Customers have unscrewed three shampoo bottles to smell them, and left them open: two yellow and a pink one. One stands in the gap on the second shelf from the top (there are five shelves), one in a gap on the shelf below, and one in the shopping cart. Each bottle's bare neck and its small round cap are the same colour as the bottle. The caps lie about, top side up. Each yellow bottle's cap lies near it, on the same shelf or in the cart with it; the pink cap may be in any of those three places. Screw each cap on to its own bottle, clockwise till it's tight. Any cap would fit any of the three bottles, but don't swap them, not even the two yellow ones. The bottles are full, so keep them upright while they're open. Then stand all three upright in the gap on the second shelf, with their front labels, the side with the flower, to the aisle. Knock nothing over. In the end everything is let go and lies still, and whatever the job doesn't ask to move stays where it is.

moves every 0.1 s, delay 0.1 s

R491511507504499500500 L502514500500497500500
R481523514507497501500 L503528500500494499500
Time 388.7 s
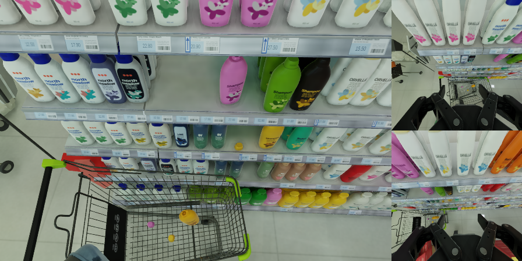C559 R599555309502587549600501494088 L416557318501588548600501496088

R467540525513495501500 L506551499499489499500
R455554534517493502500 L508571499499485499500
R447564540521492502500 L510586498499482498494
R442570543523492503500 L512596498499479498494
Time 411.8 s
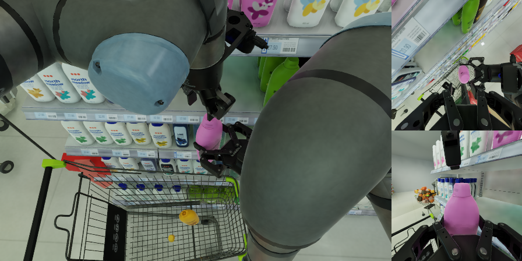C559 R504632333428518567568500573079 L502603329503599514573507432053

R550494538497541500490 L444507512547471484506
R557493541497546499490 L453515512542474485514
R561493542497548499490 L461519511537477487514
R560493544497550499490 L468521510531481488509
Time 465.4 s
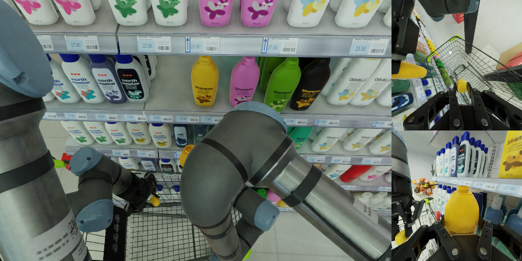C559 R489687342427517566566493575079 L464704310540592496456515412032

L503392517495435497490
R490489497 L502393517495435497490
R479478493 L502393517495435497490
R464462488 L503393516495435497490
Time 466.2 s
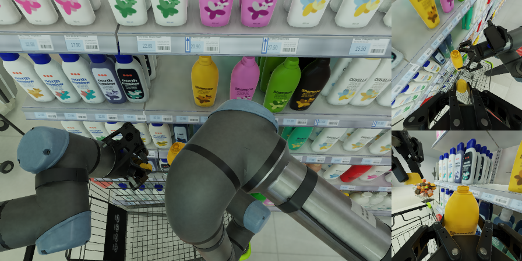C559 R479676338427517566566493575079 L465653319529591528559506419032

R454452484 L501431509497459498490
R468467488 L500453505499473499490
R480479492 L500471503499483499490
R489488495 L500484501500491500490
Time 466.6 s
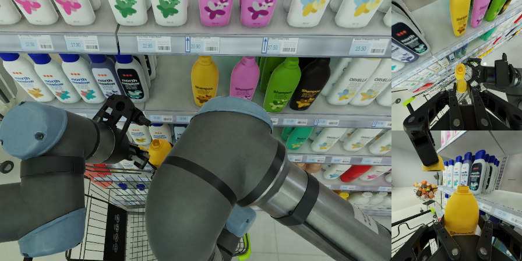C559 R468664335427517566566493575079 L465636321520592535583503445032

R494494497 L499492501500495500490
R497497499 L499496500
R498498499 L499498500
hold
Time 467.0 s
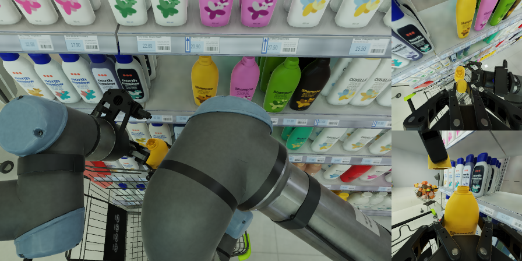C559 R466662334427517566566493575079 L465633322518592536587503450032

hold
hold
hold
hold
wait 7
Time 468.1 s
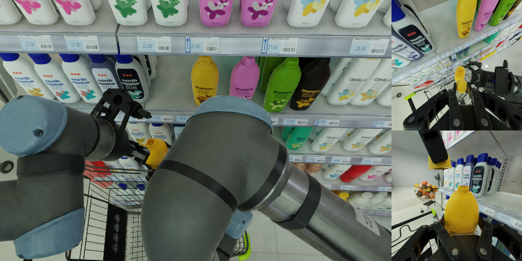C559 R466662334427517566566493575079 L465633322517592536587503450032

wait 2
L505506510496500501490
L511511520492500503490
L516515529490500504490
L519519534488501505490
L515515527490501504490
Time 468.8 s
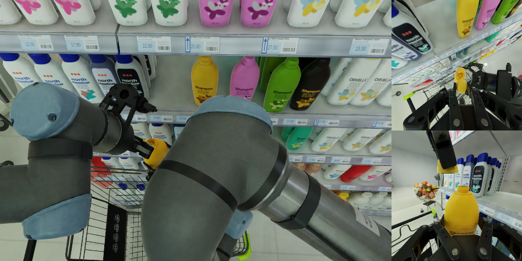C559 R466662334427517566566493575079 L466634324516593532587502450032

L511511519493501503490
L507506511496500502490
L504503505
L502501503
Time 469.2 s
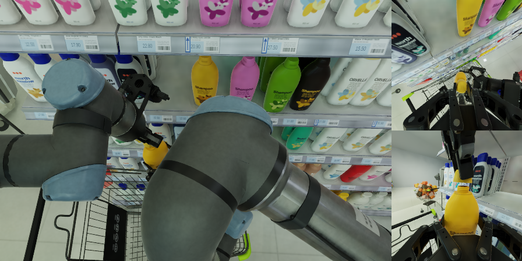C559 R466662334427517566566493575079 L470638330514596525586500450032

hold
hold
hold
L500501500
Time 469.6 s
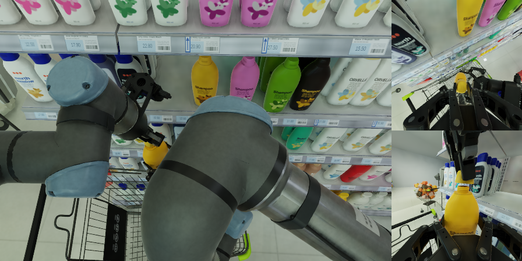C559 R466662334427517566566493575079 L470638331513596524587501450032

L500502499
L500503499
L500504499
L500503499
L500503499
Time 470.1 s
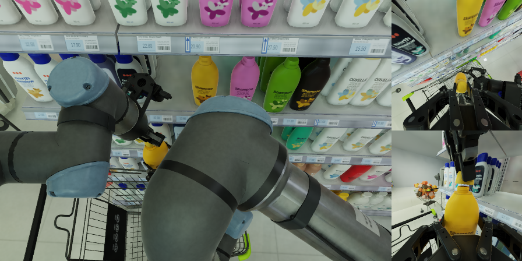C559 R466662334427517566566493575079 L470639331513596524587501450032

L499504499
L499504499
L499503499
L500503500
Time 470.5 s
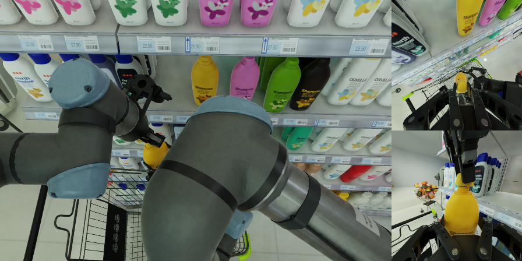C559 R466662334427517566566493575079 L470639331513596524587501450032

L500503500
L500504500
L500503500
L500504500
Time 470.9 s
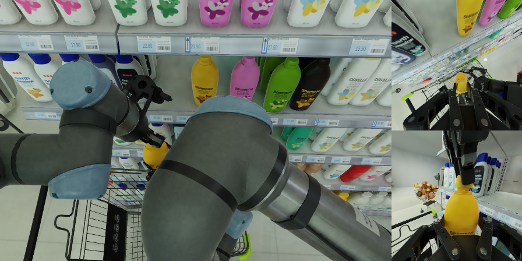C559 R466662334427517566566493575079 L470640331513596524587501450032

L499504500
L499504500
L499503500
L499502500
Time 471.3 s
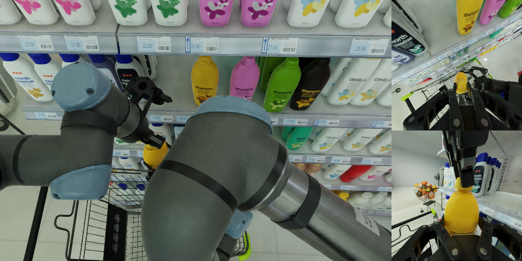C559 R466662334427517566566493575079 L470641331513596524587501450032

hold
hold
hold
L499500500500500501520
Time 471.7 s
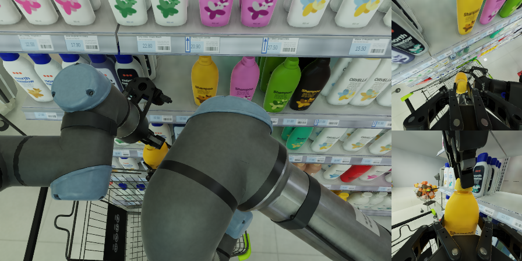C559 R466662334427518566566493575079 L470641331513596524587501450032

L500500500500500501520
L500500500500500501520
L500500500500500500520
L500499499494481500515
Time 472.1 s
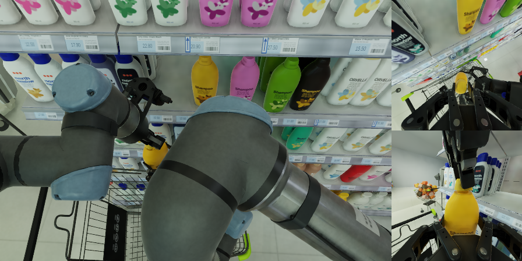C559 R466662334427518566566493575079 L470642331513596524587501450036

L499499499489462500500
L499498498483444500500
L499498497480432500500
L499498497479425500500
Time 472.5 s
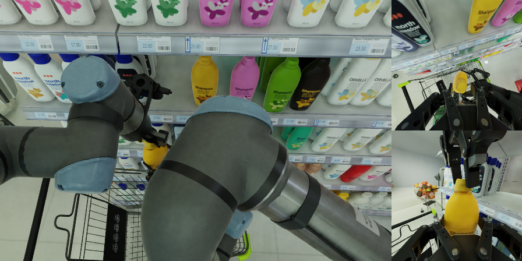C559 R466662333427517566566493575079 L470642331509598520594498467052

L499498497478422501500
L499498498483440501500
L499498498488459501500
L500499499493477501500
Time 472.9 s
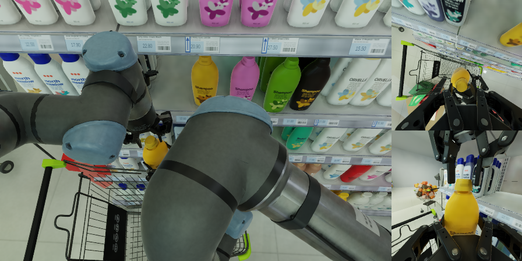C559 R466662334427517566566493575079 L469641330501600504594498533052

L500499499497489501500
L500500499499495500500
hold
hold
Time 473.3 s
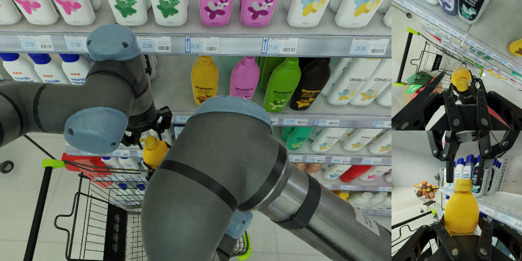C559 R466662334427517566566493575079 L469641330500600500589500546052

hold
hold
L500500500500500500485
L500501501500500500485
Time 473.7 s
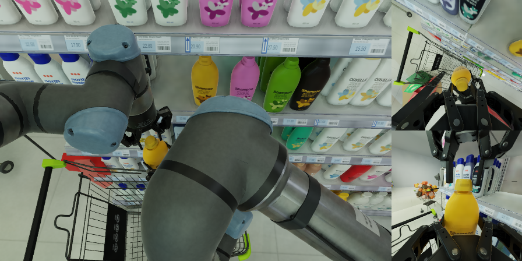C559 R466662334427517566566493575079 L470641330500600499588500547052

L500501501500500500478
L500501501500500500479
L500502501500500500461
L500503500500500500464
